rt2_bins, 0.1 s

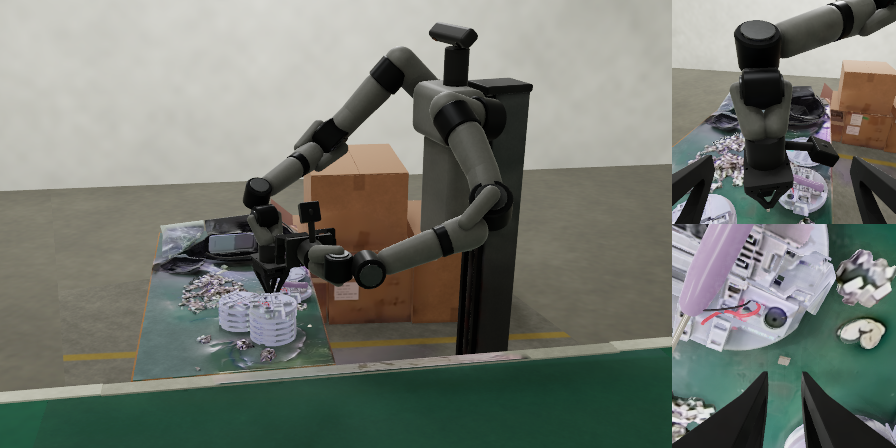R 467 9 35, 0 0 -100, -17 99 0, 21. L 441 146 227, -1 -100 0, -100 1 0, 88. Camera 920 1698 850, -32 -88 -34, -94 35 0

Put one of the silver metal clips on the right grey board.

0 128 129 125 129 127 127 192 128 128 128 128 128 128 1
